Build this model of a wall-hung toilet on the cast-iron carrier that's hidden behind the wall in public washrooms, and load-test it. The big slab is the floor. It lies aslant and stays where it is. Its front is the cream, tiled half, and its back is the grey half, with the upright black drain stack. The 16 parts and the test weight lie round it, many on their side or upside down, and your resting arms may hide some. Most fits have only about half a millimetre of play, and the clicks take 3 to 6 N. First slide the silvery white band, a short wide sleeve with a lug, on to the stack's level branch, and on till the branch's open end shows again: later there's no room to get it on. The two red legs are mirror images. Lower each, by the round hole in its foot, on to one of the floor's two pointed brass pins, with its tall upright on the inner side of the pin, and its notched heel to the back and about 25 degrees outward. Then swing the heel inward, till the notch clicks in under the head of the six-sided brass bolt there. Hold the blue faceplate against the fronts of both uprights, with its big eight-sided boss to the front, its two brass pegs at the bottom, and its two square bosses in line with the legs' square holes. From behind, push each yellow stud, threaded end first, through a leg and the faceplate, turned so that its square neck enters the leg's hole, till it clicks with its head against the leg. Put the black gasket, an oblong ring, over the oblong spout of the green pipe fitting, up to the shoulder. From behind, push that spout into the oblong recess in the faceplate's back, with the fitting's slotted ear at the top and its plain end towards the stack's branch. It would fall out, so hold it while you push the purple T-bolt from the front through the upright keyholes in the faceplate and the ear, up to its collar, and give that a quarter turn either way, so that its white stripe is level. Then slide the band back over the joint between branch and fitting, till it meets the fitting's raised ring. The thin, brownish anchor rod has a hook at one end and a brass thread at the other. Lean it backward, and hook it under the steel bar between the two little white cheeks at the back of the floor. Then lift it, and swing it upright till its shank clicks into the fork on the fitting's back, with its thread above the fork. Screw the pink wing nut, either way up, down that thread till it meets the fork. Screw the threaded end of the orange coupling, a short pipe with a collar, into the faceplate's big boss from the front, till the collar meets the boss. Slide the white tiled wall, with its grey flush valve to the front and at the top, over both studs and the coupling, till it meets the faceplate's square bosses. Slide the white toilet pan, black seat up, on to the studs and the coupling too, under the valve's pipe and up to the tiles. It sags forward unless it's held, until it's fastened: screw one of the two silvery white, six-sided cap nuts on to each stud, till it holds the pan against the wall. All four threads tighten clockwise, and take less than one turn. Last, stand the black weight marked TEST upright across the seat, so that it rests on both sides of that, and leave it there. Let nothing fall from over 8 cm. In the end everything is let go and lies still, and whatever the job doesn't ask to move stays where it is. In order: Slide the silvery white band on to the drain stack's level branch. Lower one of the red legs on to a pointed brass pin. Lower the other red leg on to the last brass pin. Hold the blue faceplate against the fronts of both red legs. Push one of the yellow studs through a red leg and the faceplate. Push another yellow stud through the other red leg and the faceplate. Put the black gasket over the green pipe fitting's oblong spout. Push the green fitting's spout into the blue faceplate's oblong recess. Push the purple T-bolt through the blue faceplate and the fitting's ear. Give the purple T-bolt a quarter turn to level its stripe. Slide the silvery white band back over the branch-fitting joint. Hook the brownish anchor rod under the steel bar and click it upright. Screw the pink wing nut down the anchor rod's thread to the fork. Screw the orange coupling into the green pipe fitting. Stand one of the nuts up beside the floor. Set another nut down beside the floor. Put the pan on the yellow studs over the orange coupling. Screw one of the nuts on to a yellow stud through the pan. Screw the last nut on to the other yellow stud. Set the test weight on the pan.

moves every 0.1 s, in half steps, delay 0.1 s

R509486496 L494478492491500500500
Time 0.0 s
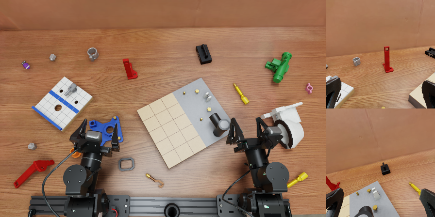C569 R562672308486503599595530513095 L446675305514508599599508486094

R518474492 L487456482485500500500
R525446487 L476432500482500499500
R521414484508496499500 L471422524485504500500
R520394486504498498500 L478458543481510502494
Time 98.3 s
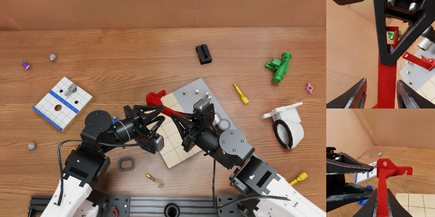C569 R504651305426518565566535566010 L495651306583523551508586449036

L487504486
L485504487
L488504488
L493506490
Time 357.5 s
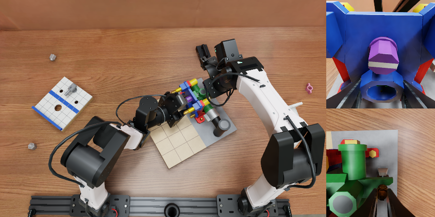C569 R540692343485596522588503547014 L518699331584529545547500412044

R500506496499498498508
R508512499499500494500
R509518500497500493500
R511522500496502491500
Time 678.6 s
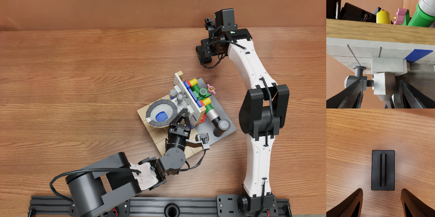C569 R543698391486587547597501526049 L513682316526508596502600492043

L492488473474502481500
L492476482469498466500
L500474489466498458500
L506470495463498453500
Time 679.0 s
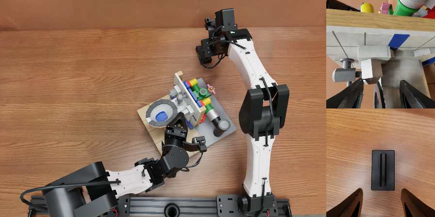C569 R543698391486587547597501526049 L510684313524523594500597476043

L514466498459498448500
L517462503458498446500
L517460503457498445500
L519462503457498445500
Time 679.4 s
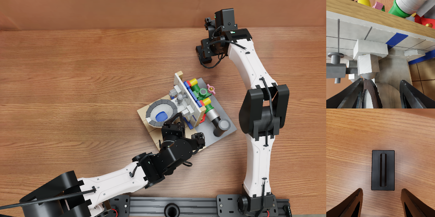C569 R543698391486587547597501526049 L509685313527542587512588454043

L520464500456498447500
L522464499455500450500
L520464500454500453500
L523468503454500453500
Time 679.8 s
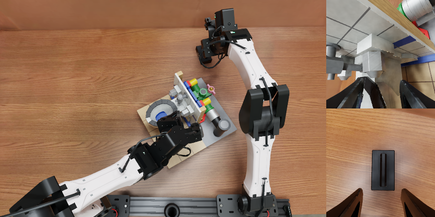C569 R543698391486587547597501526049 L508685314533557576528570435043

L527472506457502454500
L527474501470502463500
L526482499480504474500
L524492500485502482500
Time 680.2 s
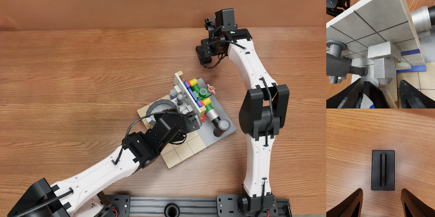C569 R543698391486587547597501526049 L510684316543564564540551423043

L521498508488500488500
L517496508491500491500
L511490506496500491495
L509484505499500492495
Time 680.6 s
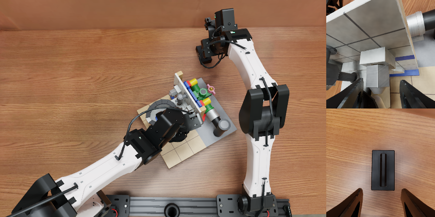C569 R543698391486587547597501526049 L512686316546566560541544420042

L509482505501498493494
L507482506502498495494
L507482506502498495494
L506484504502498495494
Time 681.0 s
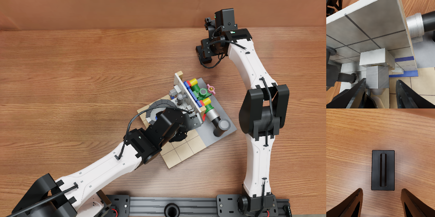C569 R543698391486587547597501526049 L512686316547566559541543420034

L503490503
L503494501
L503494501
L500496500
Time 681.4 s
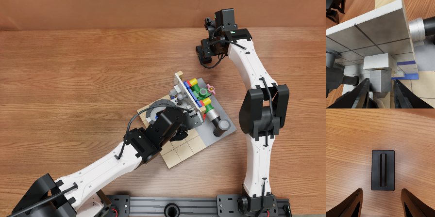C569 R543698391486587547597501526049 L513684316547565560543542420030

hold
L500498500500500500495
L500500500501500502495
L500498500500500500494
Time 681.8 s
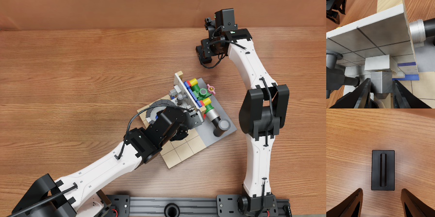C569 R543698391486587547597501526049 L513684317548564560543543420026

L500500500500500500495
hold
hold
hold
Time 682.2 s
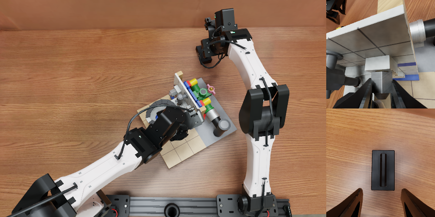C569 R543698391486587547597501526049 L513684317548564560543543420022

hold
L499500498500500500495
L499500498501500502495
L499500498501500502495
L500500500500500500507
hold
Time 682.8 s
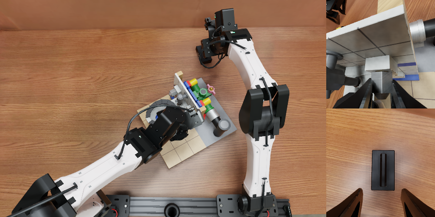C569 R543698391486587547597501526049 L513684317548564560543543420022

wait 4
L501498497506502504500
L503496497512502508500
L499498498518500510500
L499498498521500512500
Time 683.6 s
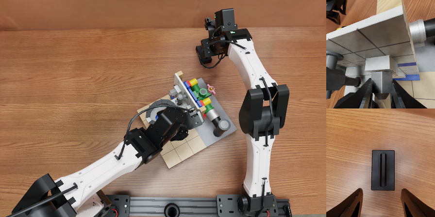C569 R543698391486587547597501526049 L513684317547564561542544421022

L499500498526500514500
L497500499530500517500
L497500499532500518500
L497500499535502519500
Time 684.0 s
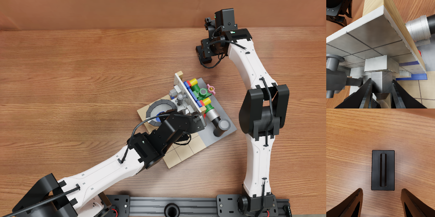C569 R543698391486587547597501526049 L513683317542559569539556427022

L497500499536502521500
L497500499536500521500
L497500499537500523500
L497500499537500523500
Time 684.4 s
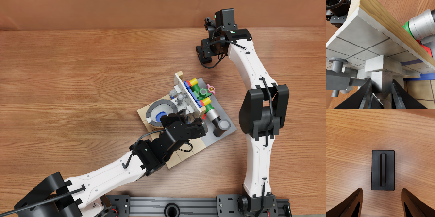C569 R543698391486587547597501526049 L513683316538550578534571438022

L497502499535500524500
L499502498532500523500
L497502499532500523500
L497502499530500522500
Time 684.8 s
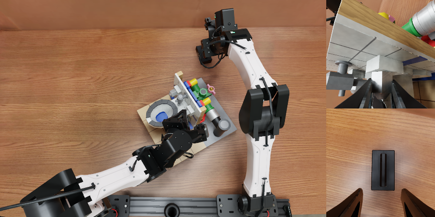C569 R543698391486587547597501526049 L513682316534539586527584452022

L497502499529500520500
L497502499527500521500
L497502499524500520500
L497502499524500520500
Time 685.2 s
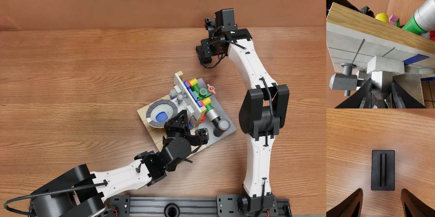C569 R543698391486587547597501526049 L513682316531528591519592465022

L497502499523500518500
L497502499522500519500
L499502498521500517500
L499502498521500517500
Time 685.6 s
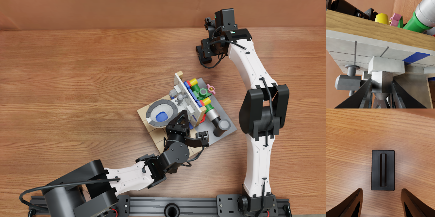C569 R543698391486587547597501526048 L513682316529519594513596476022

L499504498521500517500
L497502499519500518500
L497504499519500518500
L497504499518500516500
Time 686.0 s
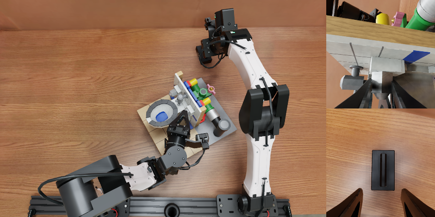C569 R543698391486587547597501526048 L513682316528511595508599487022

L497504499513500514500
L497504499508500512500
L499504498504502509500
L499504498503502507500
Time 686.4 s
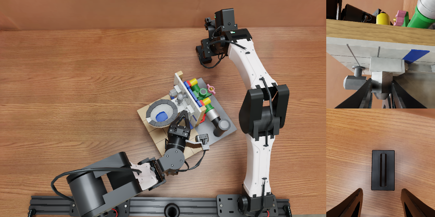C569 R543698391486587547597501526048 L513681316527506596505600493022

L499504498502502505500
L499504498
L499504498
L499504498
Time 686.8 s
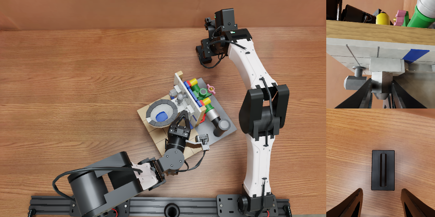C569 R543698391486587547597501526048 L513681316527505596503600494022

L499504498
L499504498
L499504498
L501504497
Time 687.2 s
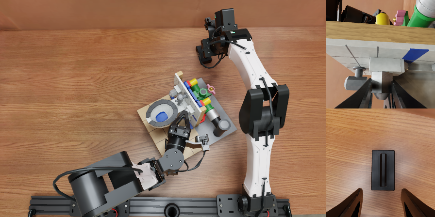C569 R543698391486587547597501526048 L514681316527505596502600494022

L501504497
L496502502
L494500505500498500500
L495500502
L496500502
L496500502500498500522
L496500502500498500522
L495504502498498501512
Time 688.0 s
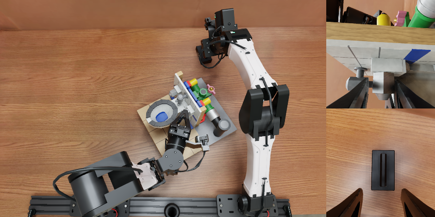C569 R543698391486587547597501526048 L514681316528504596502600495037

L495504502
L495504502
L495504502
L494502492496498495500
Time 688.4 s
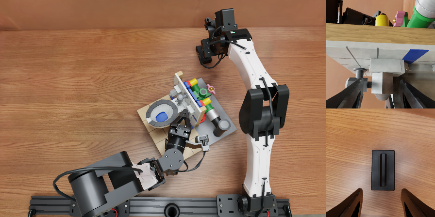C569 R543698391486587547597501526048 L514681316528505596501600495043

L493502479493500494500
L494496476483500488500
L496488477478500479500
L497478484473498470500
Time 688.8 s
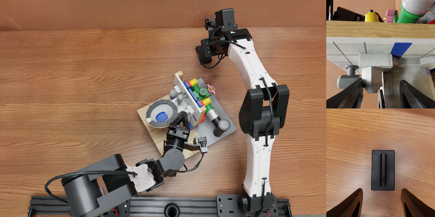C569 R543698391486587547597501526048 L512684314528513595498599487043

L500476491471496465500
L505474498467496460500
L514466502467496456500
L521458504464498450500
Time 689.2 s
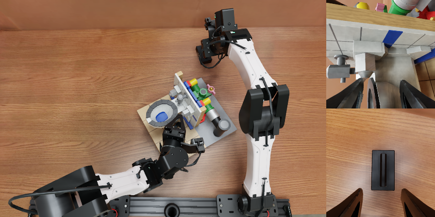C569 R543698391486587547597501526048 L509686312526529592503595469044

L521458508463498451500
L521458508462498449500
L525460506463498451500
L525462506462500454500
